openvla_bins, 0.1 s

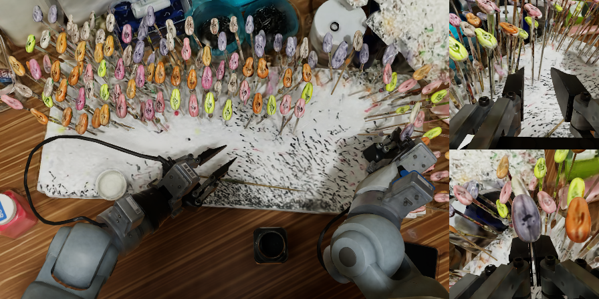R 297 -31 1046, 35 -56 75, 73 66 16, 3. L 4 9 1036, 72 -50 48, 64 74 -19, 26. Camera 1210, 0 -25 -97

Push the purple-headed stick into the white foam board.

119 129 126 126 129 117 0 128 128 128 128 128 128 63
